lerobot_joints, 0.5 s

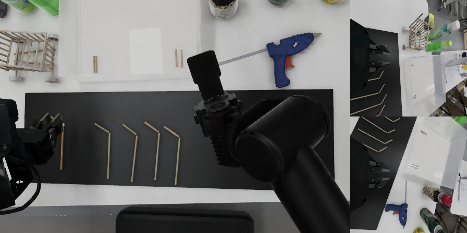R joints -44 -34 46 -82 -91 69 -42, 515 -173 106, 34 12 -93, 29 -96 -2, 20. L joints -41 53 -64 -106 101 32 54, 480 191 117, 55 -5 -83, -9 -100 0, 21. Camera 444 -207 862, 5 16 -99, -1 -99 -16
{"right_j1.pos": -44.3, "right_j2.pos": -33.9, "right_j3.pos": 46.4, "right_j4.pos": -82.2, "right_j5.pos": -91.1, "right_j6.pos": 68.6, "right_j7.pos": -41.8, "right_grip.pos": 18, "left_j1.pos": -41.0, "left_j2.pos": 53.0, "left_j3.pos": -63.7, "left_j4.pos": -106.1, "left_j5.pos": 100.9, "left_j6.pos": 32.3, "left_j7.pos": 53.5, "left_grip.pos": 19}

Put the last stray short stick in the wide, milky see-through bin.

{"right_j1.pos": -54.7, "right_j2.pos": -49.8, "right_j3.pos": 73.4, "right_j4.pos": -87.2, "right_j5.pos": -52.6, "right_j6.pos": 66.0, "right_j7.pos": 14.4, "right_grip.pos": 20, "left_j1.pos": -19.7, "left_j2.pos": 79.5, "left_j3.pos": -69.1, "left_j4.pos": -124.4, "left_j5.pos": 73.9, "left_j6.pos": 3.5, "left_j7.pos": 33.6, "left_grip.pos": 20}
